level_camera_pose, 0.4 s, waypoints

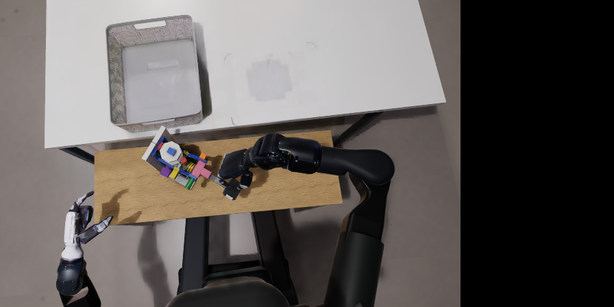R 4 951 112, -7 64 -77, -94 22 26, 0, tips -53 97 156, -57 123 167, -48 91 112, -66 101 104, -85 106 97. L -346 878 59, 83 -8 55, -54 -34 77, 69, tips -5 80 163, -6 166 169, 13 109 112, 26 107 111, 47 108 113. Camera 1061, -1 97 22, 100 1 0
R501738278493564423406522526000t500500500i500500500m500500500r500500500l500500500 L414719265583492555446466577069t500500500i500500500m500500500r500500500l500500500

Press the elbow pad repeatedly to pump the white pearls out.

R499729278494563423406522526000t500499500 L414719265583492555446466577072t500501500
